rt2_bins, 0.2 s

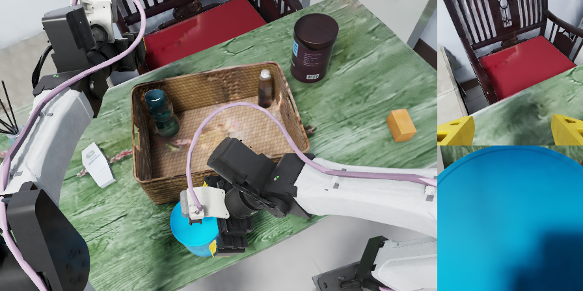R 187 32 86, 7 64 -76, 99 -12 0, 92. L 559 101 254, 85 -28 -44, -32 -95 -1, 58. Camera -6 -1 710, 49 -4 -87, -28 -95 -11

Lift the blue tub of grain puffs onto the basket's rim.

0 128 127 127 127 128 128 0 128 128 128 128 128 128 55
